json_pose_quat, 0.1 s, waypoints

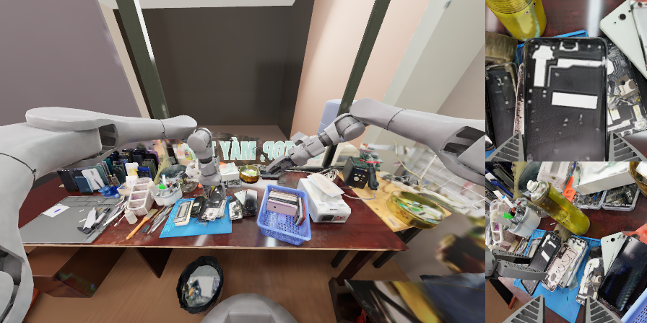R 580 -99 298, 12 74 -67, 37 -65 -66, 36. L 561 176 144, 9 -6 -99, -15 -99 4, 76. Base. Camera 46 25 667, 86 2 -51, 2 -100 -1
{"right": {"position": [0.580, -0.099, 0.298], "rotation": [0.388, -0.901, -0.148, -0.128], "gripper": 0.036}, "left": {"position": [0.561, 0.176, 0.144], "rotation": [0.024, 0.996, -0.077, 0.047], "gripper": 0.076}, "base": [0.000, 0.000, 0.000]}

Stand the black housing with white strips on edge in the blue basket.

{"right": {"position": [0.580, -0.091, 0.288], "rotation": [0.391, -0.900, -0.147, -0.126]}, "left": {"position": [0.565, 0.117, 0.176], "rotation": [0.119, 0.986, -0.049, 0.102], "gripper": 0.065}, "base": [-0.001, 0.000, -0.001]}
